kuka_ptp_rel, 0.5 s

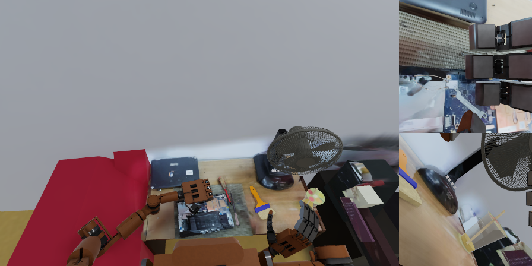R joints 99 -83 -139 -57 -113 129 151, 322 -430 129, 93 0 -36, 2 100 5, 114, tips -129 -30 147, -226 -162 111, -204 -195 108, -177 -221 95. L joints -123 -76 -34 71 -123 -33 -74, 442 4 41, 4 25 -97, 86 -49 -9, 10, tips -136 68 121, -117 89 116, -82 103 112, -60 128 102. Camera -61 17 1226, 67 -3 -74, -6 -100 -1

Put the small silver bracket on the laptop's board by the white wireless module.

L: PTP_REL {A1 0.31, A2 -0.28, A3 -0.33, A4 -0.65, A5 -0.21, A6 -0.42, A7 0.81}
L: GRIP(9.1)
